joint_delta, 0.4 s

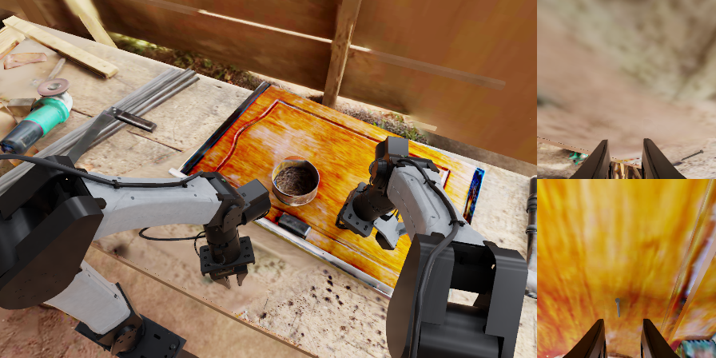R joints 15 120 91 -54 -18 112, 395 -73 55, 3 34 -94, -99 11 1, 24. L joints -25 93 49 -55 18 -63, 175 92 29, -26 -22 -94, 63 -78 1, 21. Camera 27 -60 691, 51 24 -82, 43 -90 0

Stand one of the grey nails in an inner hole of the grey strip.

R500500500500500500499 L420549587441485570498
